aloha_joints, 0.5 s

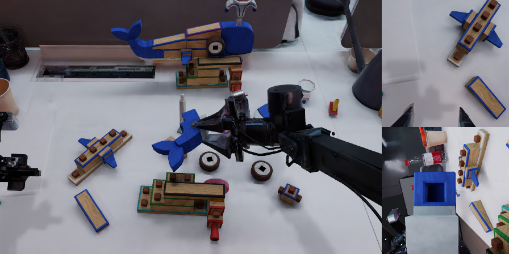R joints 16 113 76 9 -56 70, 442 -18 173, 21 94 -26, -16 -23 -96, 30. L joints 10 73 61 -42 11 9, 339 325 174, 57 -10 -81, -7 -99 7, 39. Camera 6 2 707, 64 0 -77, 1 -100 1
[0.171, 1.269, 1.073, -0.735, 0.188, 0.161, 0.44, 0.286, 1.975, 1.332, 0.151, -0.982, 1.223, 0.34]

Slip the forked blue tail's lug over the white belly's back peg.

[0.188, 1.327, 1.088, -0.707, 0.288, 0.119, 0.50, 0.254, 2.244, 1.317, 1.026, -1.266, 1.605, 0.20]
